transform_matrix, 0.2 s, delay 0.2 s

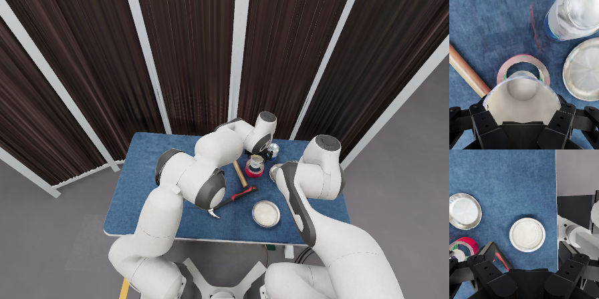R 326 -251 302, 0 0 -100, -100 2 0, 85. L 578 -118 116, 0 0 -100, -21 -98 0, 68. Camera -94 16 1158, 57 3 -82, 9 -100 3
right matrix: -0.023 -1.000 0.003 0.326 -1.000 0.023 0.000 -0.251 0.000 -0.003 -1.000 0.302; gripper: 0.085
left matrix: 0.977 -0.214 0.000 0.578 -0.214 -0.977 0.002 -0.118 0.000 -0.002 -1.000 0.116; gripper: 0.068

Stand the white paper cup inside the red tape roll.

left matrix: 0.977 -0.213 -0.004 0.579 -0.213 -0.977 0.003 -0.119 -0.004 -0.002 -1.000 0.103
